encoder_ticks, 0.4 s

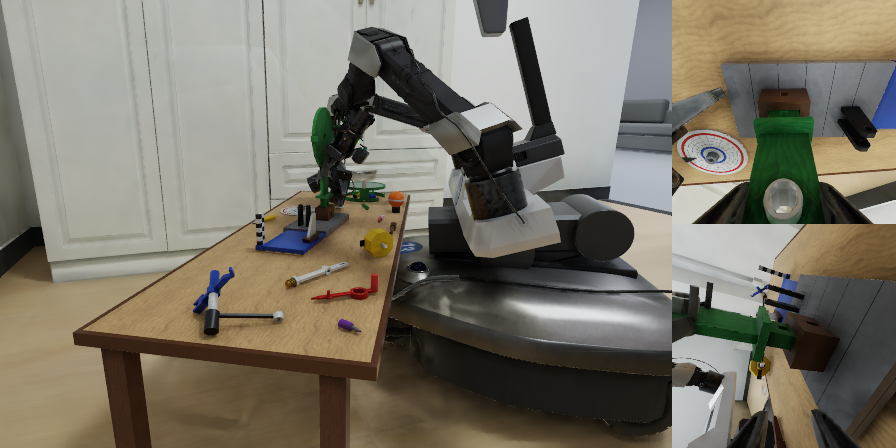R joints 6 144 -87 40 68 -40, 318 -133 363, -26 92 -30, 29 -22 -93, 31. L joints -60 138 -108 25 40 140, 350 -64 441, 54 -4 -84, 9 100 1, 44. Camera 76 1048 600, 21 -95 -25, -98 -21 0
2121,3690,1055,2507,2816,1588,31,1369,3622,819,2328,2502,3641,44

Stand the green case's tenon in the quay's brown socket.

2121,3690,1055,2507,2816,1588,30,1372,3620,841,2303,2492,3648,0
